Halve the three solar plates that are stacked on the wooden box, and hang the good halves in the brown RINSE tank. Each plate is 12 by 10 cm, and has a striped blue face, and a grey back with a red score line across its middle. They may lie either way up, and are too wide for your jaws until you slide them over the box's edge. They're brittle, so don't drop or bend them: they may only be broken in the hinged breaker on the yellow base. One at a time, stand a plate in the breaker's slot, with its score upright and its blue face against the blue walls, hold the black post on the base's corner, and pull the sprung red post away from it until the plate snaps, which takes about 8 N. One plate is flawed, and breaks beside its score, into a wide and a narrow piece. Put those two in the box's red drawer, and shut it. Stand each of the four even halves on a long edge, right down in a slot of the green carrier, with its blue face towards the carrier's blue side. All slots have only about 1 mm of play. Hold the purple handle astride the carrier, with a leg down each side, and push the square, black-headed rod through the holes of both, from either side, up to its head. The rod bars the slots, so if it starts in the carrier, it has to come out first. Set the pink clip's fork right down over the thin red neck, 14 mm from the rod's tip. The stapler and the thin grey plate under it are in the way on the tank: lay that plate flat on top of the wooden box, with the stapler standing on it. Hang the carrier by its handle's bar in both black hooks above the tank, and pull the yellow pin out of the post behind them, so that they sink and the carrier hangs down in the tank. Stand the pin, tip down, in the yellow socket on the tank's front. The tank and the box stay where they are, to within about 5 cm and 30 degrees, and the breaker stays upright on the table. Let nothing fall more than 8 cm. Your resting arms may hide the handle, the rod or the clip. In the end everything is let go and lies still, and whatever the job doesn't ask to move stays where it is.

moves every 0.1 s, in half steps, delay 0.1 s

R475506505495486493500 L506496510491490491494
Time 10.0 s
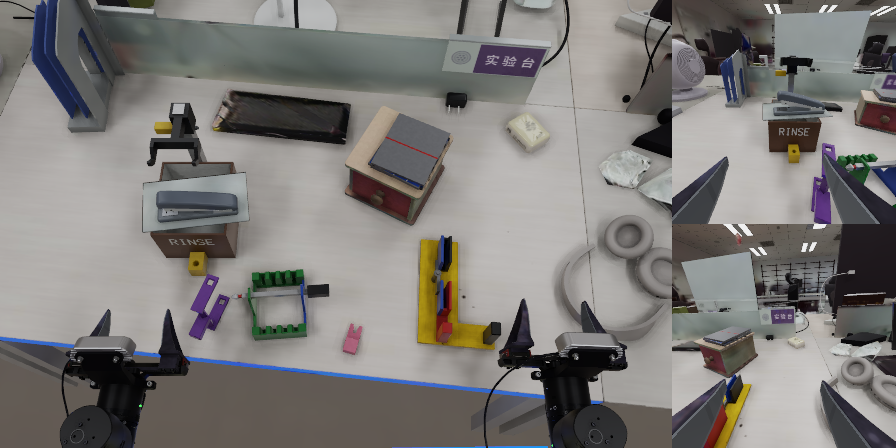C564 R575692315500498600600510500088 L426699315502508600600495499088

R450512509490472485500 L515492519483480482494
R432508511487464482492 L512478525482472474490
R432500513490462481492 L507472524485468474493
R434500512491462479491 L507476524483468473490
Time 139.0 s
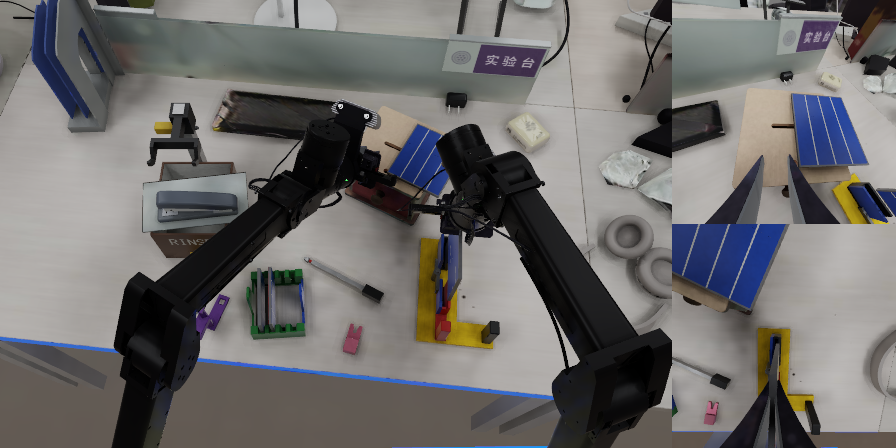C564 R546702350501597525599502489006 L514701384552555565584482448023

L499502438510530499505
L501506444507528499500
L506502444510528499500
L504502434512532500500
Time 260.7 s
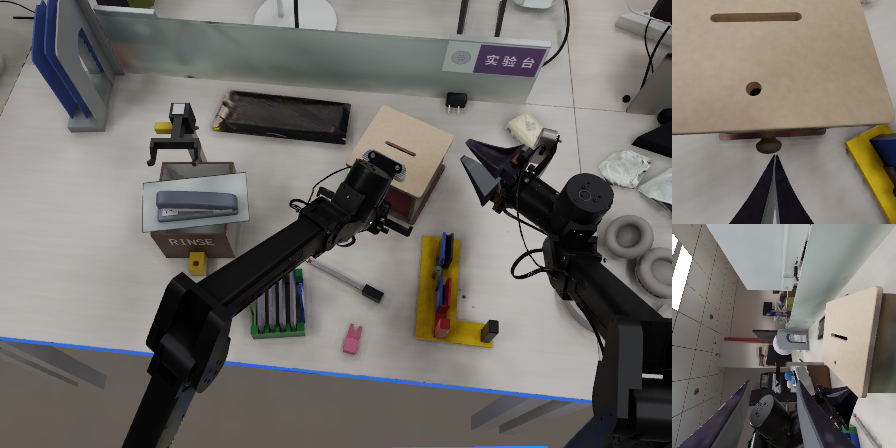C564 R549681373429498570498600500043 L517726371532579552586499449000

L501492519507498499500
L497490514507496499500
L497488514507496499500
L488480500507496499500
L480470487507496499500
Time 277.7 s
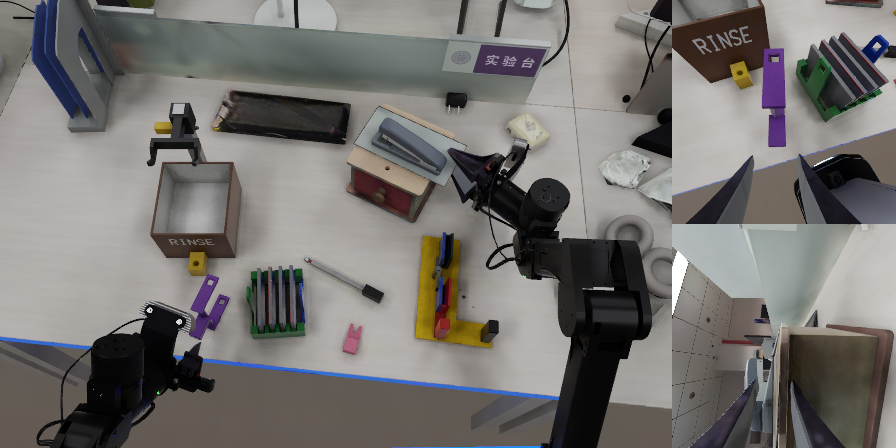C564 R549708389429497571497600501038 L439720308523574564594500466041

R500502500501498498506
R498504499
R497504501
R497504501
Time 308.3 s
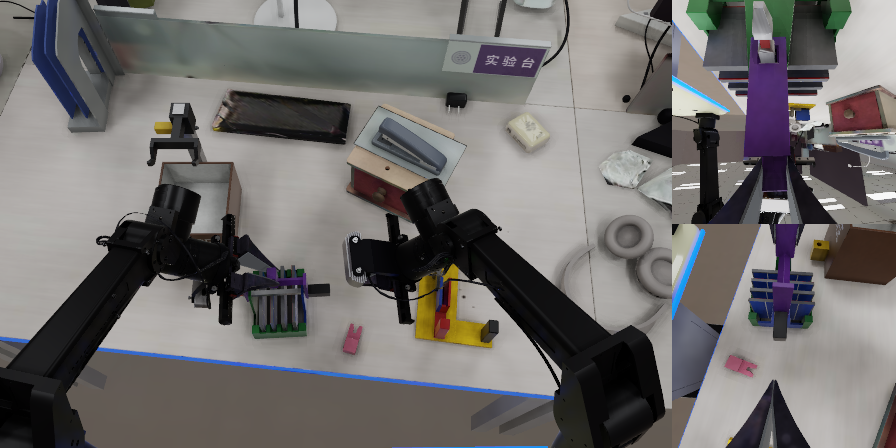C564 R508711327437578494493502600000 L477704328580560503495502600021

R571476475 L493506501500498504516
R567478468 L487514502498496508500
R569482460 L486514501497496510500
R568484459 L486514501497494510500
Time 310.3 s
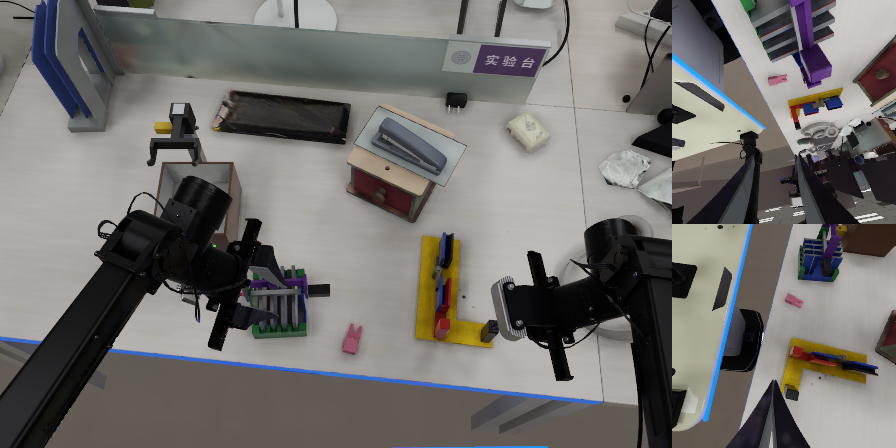C564 R553695304437578495492500600000 L481685312560580497527484595040

R506504489495500497500 L504498463518516546500
R506504489495500497500 L491506484531548535500
R506504489495500497500 L476514503543582526500
R506504489495500497500 L470516513553606520500
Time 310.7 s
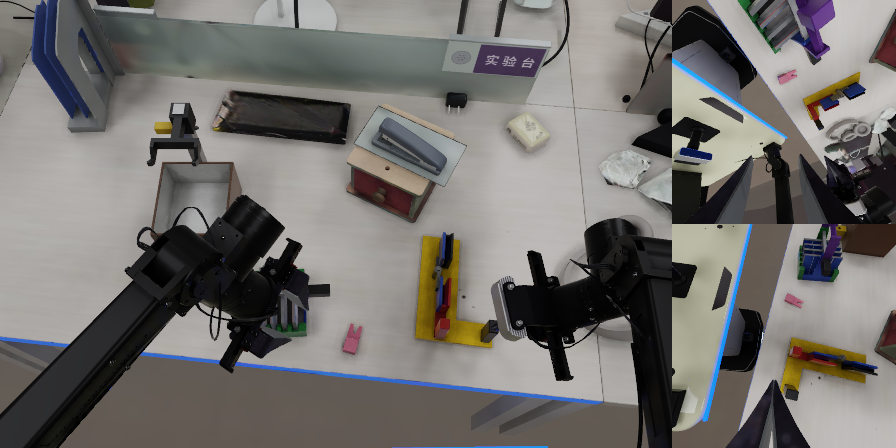C564 R553695304437578495492500600000 L486682303544590497555476580043

R504504489495500497500 L473514512555614516500
R506504489495500497500 L475512512555616516500
R506504489495500497500 L477512513555616516500
R507504488495500497500 L477512513556618514500
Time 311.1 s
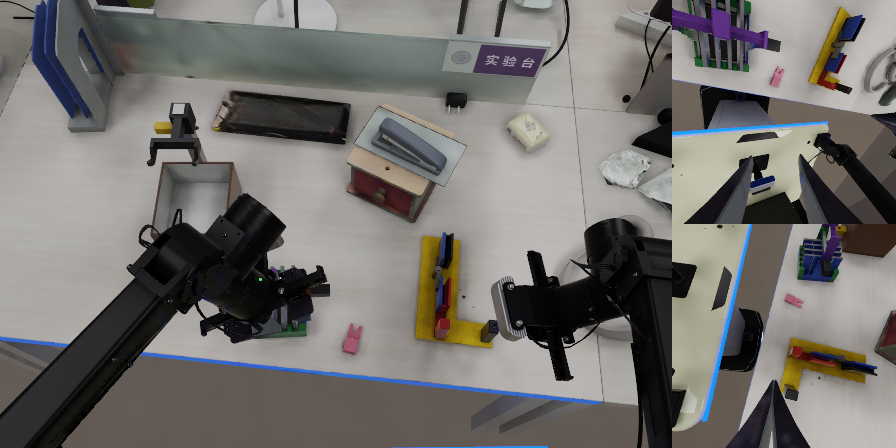C564 R553695304437578495492500600000 L485682303541591496591460514043

R507504488495500497500 L475514512556618514500
R504504489495500497500 L475512512556618514500
R504504489492500498500 L477512513556618514500
R507504488492502498500 L477512513556618514500
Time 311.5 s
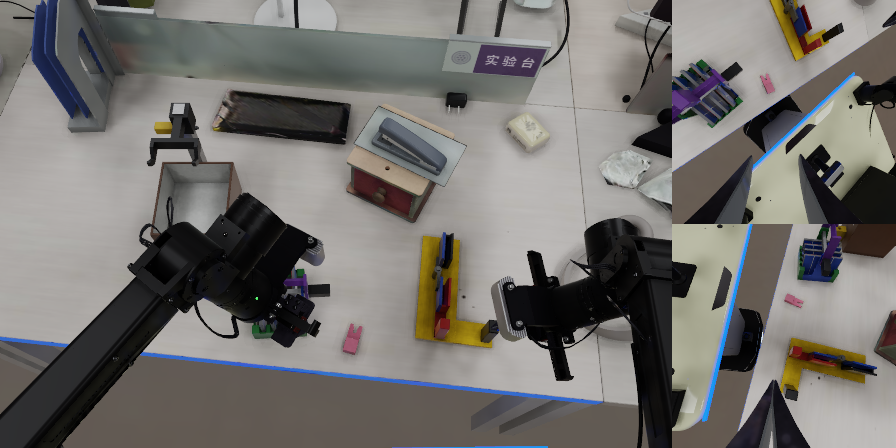C564 R553695304437578495492500600000 L484683303539592497571468437043

R507504488494502499500 L477512513556618514500
R504504489495500497500 L477512513556618514500
R504504489495500497500 L478512511556618514500
R504504489495500497500 L478512511556618514500
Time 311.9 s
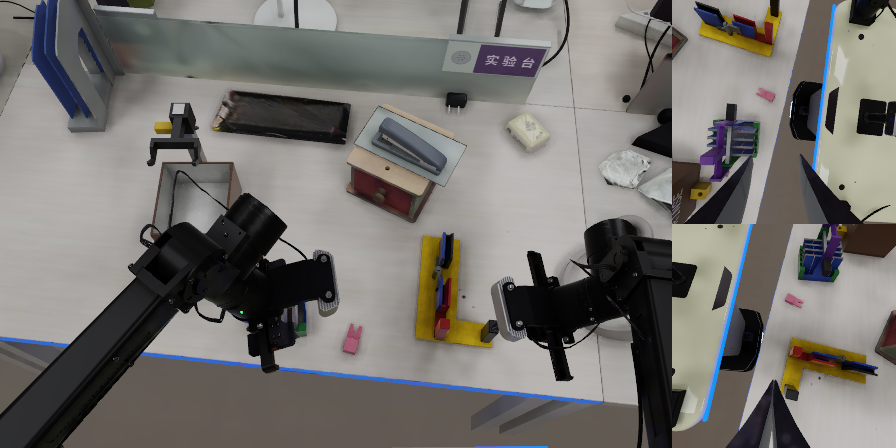C564 R553695304437578495492500600000 L484683304537593499506496400043

R506504489495500497500 L478510511556618514500
R506504489495500497500 L477510513556616514500
R506504489495500497500 L478510511554618514500
R506504489492500498500 L478510511554618514500
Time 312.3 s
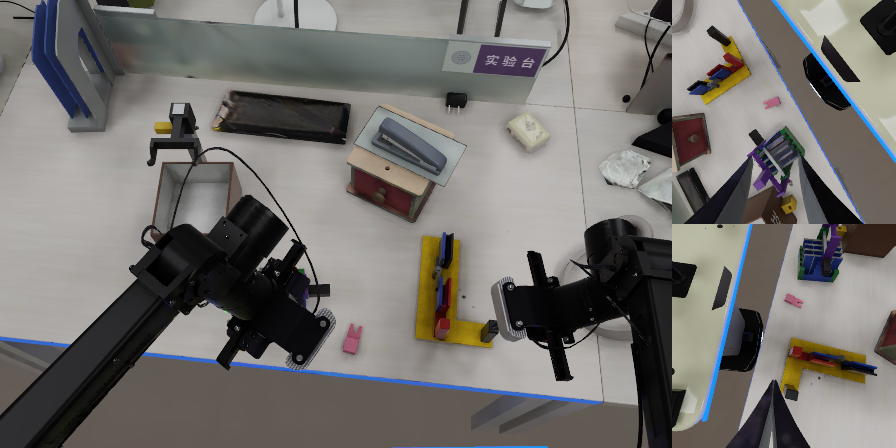C564 R553695304437578495492500600000 L484683304537593501437526427043

R506504489492502498500 L478510511555618512500
R503504490 L490536510544580519500
R503502490 L506562510535544524500
R505502491 L508566515526518523500
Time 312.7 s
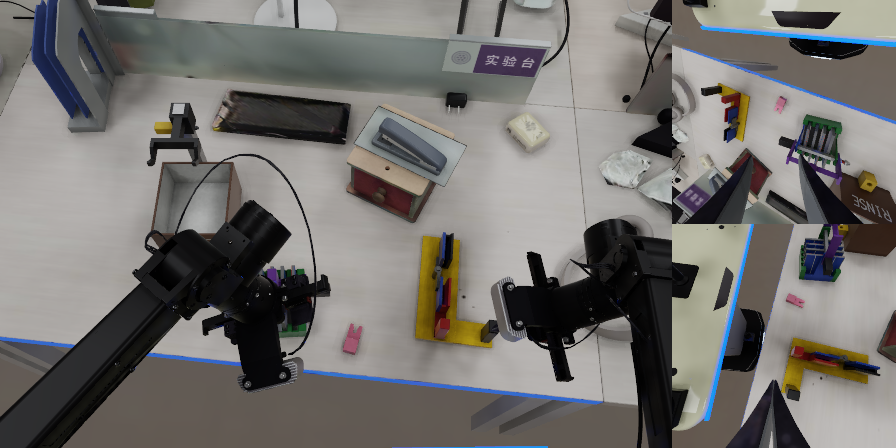C564 R553695304437578494492501600000 L486686304537593503408537487043

R504502493 L508564523526512523500
R502504492 L511570522528510524500
R503504490 L506566522526508523500
R504502493 L508564523526508523500
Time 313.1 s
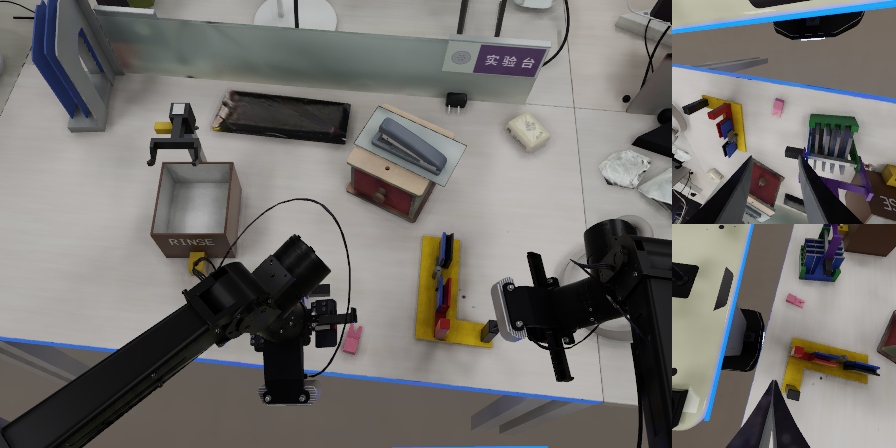C564 R553695304437578494492501600000 L492698304530595511405530503043

R504502493 L510568524528510524500
R504502493 L505564523526508523500
R502502492 L508562523529510522500
R502502492 L510560524529510522500
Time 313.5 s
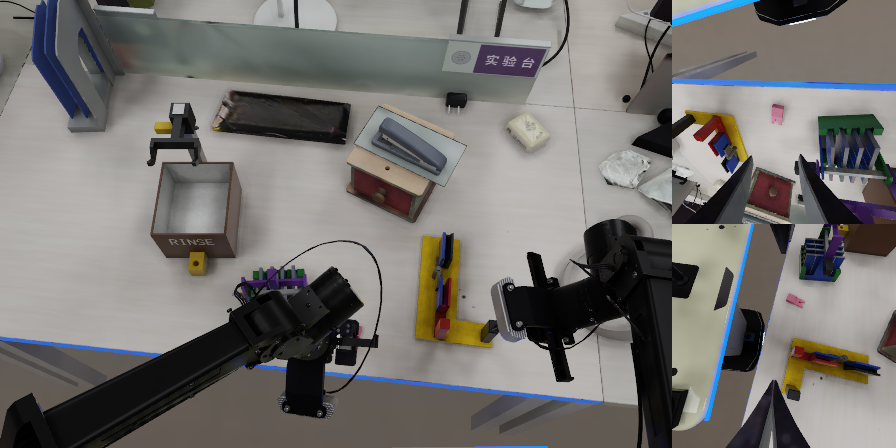C564 R553695303438578494492501600000 L497709304524595520404521515043

R504502493 L507560524527508522500
R503502495 L495536522521502516500
R503502495 L492528523519500515500
R503502495 L492528523518500517500
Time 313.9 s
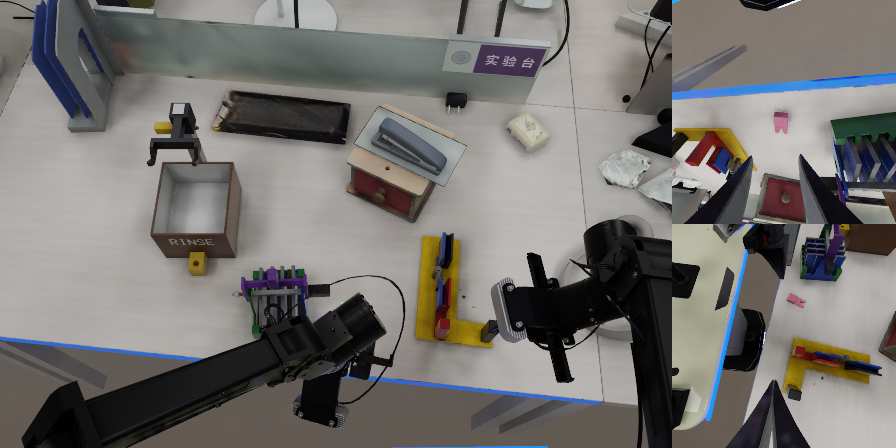C564 R553695303438578494492502600000 L502718305521594528404514525043

R503502495 L490532522518500517500
R503502495 L488526518516500516500
R503502495 L487520520515500515500
R502502496 L486518522515500515500
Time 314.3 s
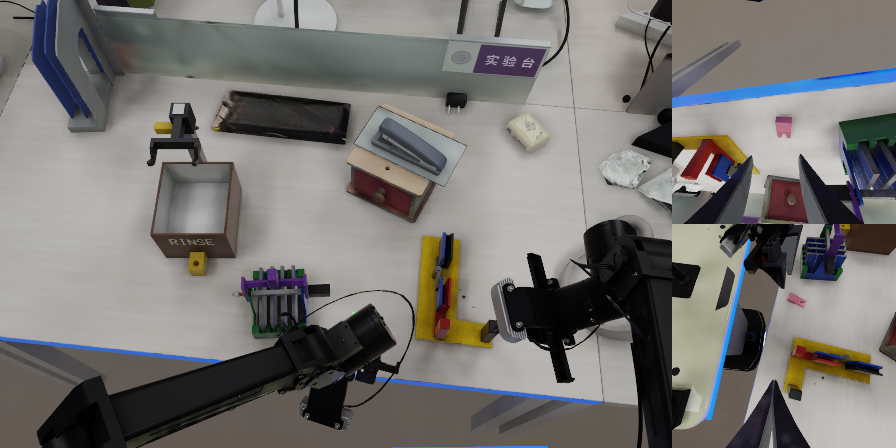C564 R554695303438578493492502600000 L504723305519593532405509528043

L484518521515498515500
L483518518513498514500
L483518518513498514500
L482514520513498514500
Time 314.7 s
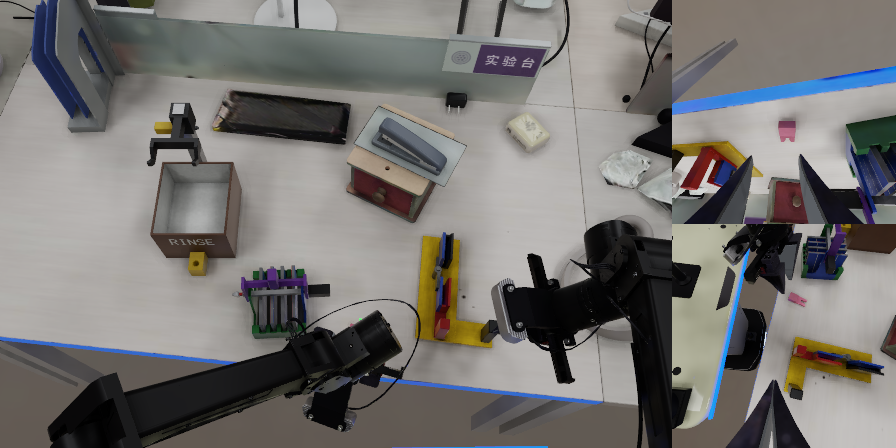C564 R554695303438578493492503600000 L505725305518592535405507531043

L480508521511496513500
L476504519509494512500
L476504519510494510500
L476504519510494510500
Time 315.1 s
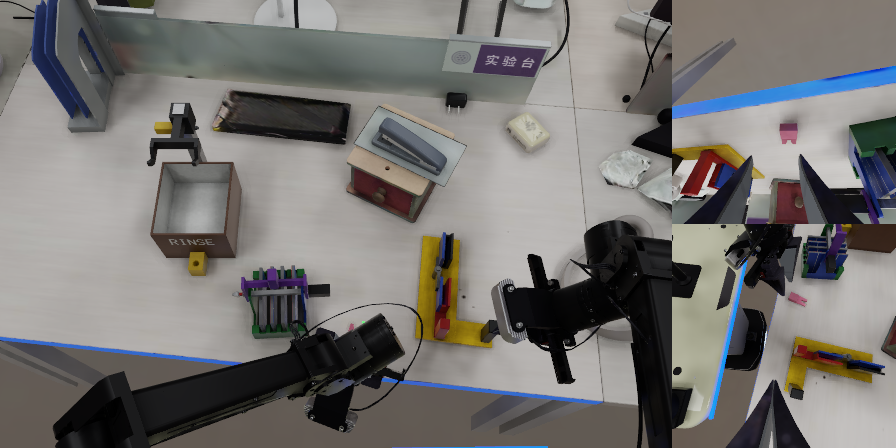C564 R554695303438578493492503600000 L506726305517592535405505532043

L476502519508494511500
L478500520508494511500
L476500519508494511500
L476504519509494512500
